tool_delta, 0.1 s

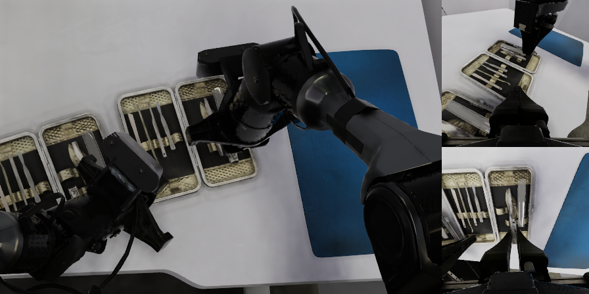R 198 808 305, 0 100 -2, 96 0 28, 9. L 106 834 248, 61 61 50, 69 -11 -71, 0. Camera 851, 21 92 34, 97 -22 0

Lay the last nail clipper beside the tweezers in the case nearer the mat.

R498486497500501499491 L493499500501497499500
